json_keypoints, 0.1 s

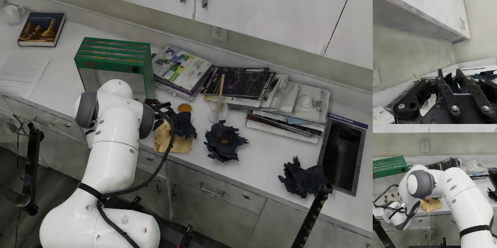R 583 182 180, 57 -76 31, -74 -64 -19, 32. Camera -135 -285 1227, 52 28 -80, 47 -88 0
{"arm": {"points": [514.3, 272.5, 143.0, 602.6, 198.3, 185.2, 563.8, 164.8, 175.2]}}

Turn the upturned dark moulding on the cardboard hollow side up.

{"arm": {"points": [515.4, 268.5, 140.2, 591.7, 183.9, 179.1, 576.7, 171.0, 175.2]}}
